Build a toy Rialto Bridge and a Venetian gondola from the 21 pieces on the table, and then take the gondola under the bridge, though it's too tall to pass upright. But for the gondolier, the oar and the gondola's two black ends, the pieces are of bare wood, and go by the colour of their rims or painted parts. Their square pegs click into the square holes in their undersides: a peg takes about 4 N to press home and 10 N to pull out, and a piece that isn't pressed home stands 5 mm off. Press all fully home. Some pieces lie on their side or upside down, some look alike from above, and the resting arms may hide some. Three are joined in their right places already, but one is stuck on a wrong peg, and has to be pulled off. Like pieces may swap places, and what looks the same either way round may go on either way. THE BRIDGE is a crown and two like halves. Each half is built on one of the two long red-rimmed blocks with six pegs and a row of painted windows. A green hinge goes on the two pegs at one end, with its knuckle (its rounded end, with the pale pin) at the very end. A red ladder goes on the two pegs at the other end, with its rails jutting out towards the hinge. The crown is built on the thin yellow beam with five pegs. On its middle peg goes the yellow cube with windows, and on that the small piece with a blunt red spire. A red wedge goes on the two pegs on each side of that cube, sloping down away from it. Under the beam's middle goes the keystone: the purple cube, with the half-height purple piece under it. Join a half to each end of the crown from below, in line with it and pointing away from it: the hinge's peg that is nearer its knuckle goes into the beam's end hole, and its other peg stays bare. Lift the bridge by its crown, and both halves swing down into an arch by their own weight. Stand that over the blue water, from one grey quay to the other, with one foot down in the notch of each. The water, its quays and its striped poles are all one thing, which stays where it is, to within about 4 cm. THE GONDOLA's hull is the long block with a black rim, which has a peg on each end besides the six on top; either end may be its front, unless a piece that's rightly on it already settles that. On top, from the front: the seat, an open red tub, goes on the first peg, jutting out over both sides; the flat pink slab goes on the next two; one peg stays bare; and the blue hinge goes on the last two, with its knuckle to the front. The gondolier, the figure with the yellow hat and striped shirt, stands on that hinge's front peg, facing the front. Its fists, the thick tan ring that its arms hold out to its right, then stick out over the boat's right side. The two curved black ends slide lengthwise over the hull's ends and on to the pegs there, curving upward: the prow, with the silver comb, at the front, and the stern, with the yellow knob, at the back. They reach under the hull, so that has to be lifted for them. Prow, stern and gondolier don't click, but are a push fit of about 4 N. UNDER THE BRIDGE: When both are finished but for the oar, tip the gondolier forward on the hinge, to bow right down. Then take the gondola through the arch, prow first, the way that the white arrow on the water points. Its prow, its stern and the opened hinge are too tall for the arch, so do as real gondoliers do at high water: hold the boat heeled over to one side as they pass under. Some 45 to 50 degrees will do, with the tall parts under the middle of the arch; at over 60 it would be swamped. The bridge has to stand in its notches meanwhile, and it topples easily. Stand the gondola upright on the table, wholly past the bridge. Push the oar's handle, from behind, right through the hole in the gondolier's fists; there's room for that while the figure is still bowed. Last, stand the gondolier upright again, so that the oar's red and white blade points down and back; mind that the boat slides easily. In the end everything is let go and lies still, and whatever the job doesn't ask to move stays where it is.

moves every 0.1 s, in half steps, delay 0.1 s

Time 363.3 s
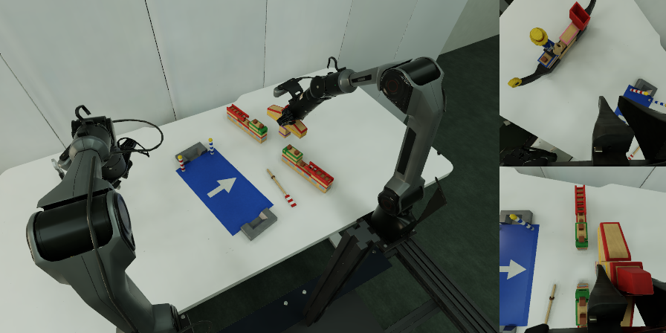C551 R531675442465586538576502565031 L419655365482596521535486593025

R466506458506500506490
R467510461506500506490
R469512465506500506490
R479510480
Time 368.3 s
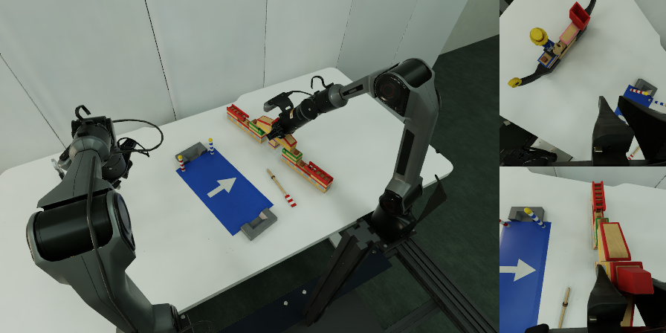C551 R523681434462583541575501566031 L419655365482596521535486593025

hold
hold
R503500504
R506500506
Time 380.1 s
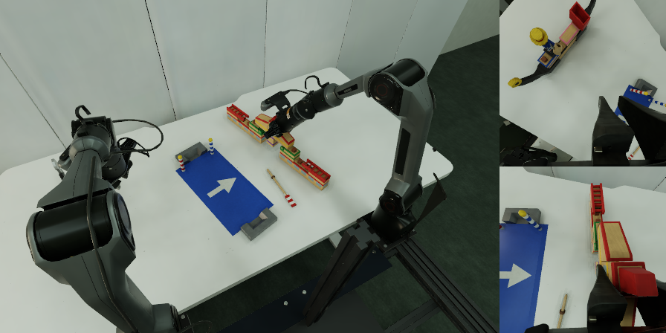C551 R521681437463583542575500566031 L419655365482596521534486593025

R606664339422494455490
R602662342418494453490
R605660345420496447490
R609660350421496441490
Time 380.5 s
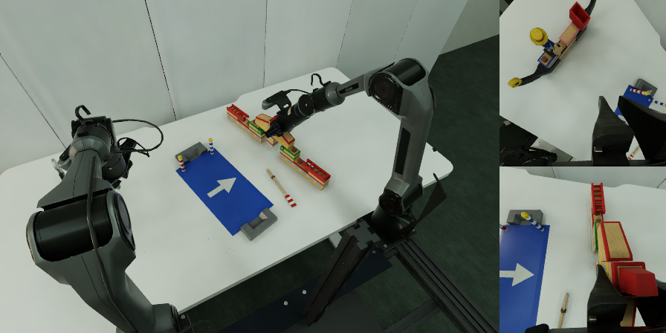C551 R521681437462583540575503566031 L419655365482596521534486593025

R615660353427498437490
R618660355435500435490
R618660355439500441490
R621660354441500445490
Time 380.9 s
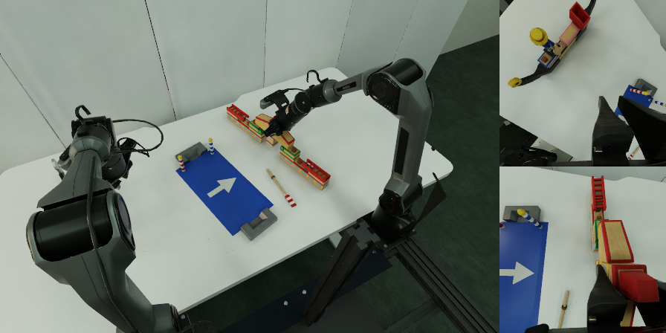C551 R521682437466586537575502566031 L419655365482596521534486593025

R612650363444500451490
R605640370447500455490
R597632380450500459490
R591622388451498460490
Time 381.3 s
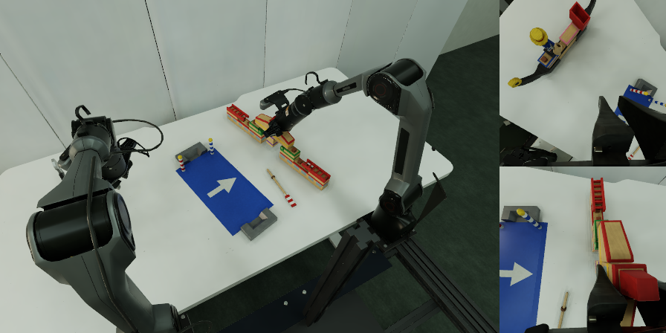C551 R521682437465585539575501566031 L419655365482596521534486593025

R583612397455500462490
R574602406459500466490
R568594414462500470490
R560584423467500473490
R554576431470500475490
R547570439473500478490
R539562449477500480490
R532552458481498485490
R525542466484500487490
R516532475489500492490
R512524482492500493490
R507516488494500494490
R503512490495500497490
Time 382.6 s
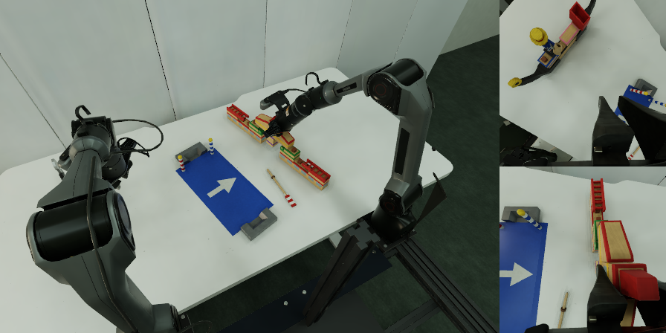C551 R521682437465585539575500566031 L419655365482596521534486593025

R500508496498500499490
R501508494
R501510494
R501510494
R501510494
R501510494
R501510494
R501510494
R501510494
R512528482490500492490
R523544470484500487490
R541578445473500478490
R562610420462498470490
R585636394450498459490
R602654371442498452490
R613658359437500448490
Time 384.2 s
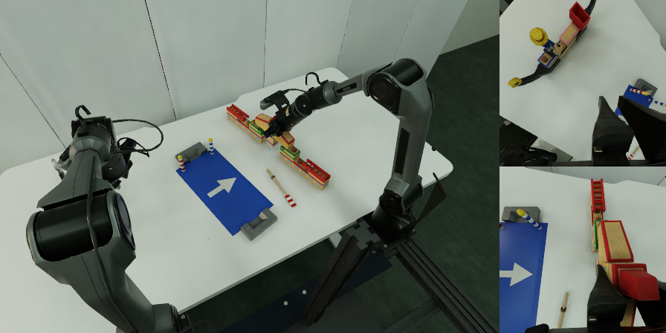C551 R521682437465585539575501566031 L419655365482596521534486593025

R625668347432500445490
R622666348432500445490
R621664350434498446490
R617662348431498446490
R615662348428498449490
R613660352427498446490
R611658355426498444490
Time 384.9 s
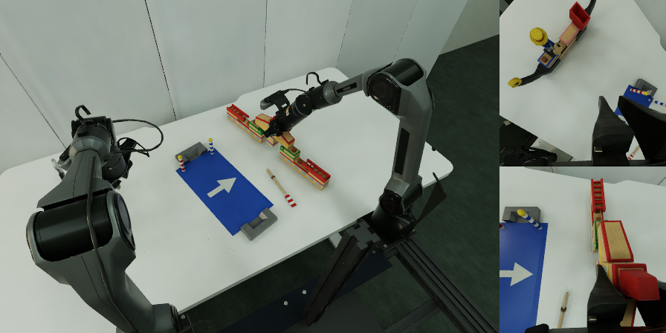C551 R521682437465585538575501566031 L419655365482596521534486593025

R614656357431500439490
R617656361437502436490
R621658366444502435490
R627658369449504435490
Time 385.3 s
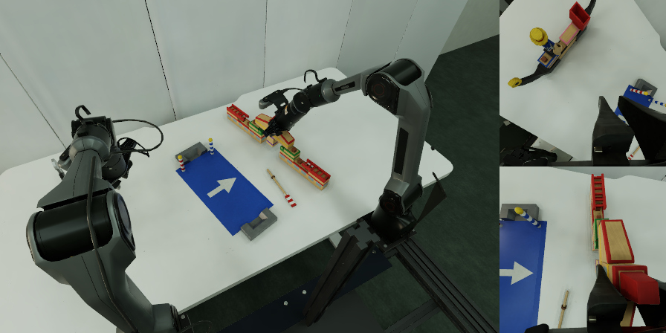C551 R521682437468587537575500566031 L419655365482596521534486593025

R632658371454504438490
R634660375456506442490
R636662372456506446490
R640664369453506449490
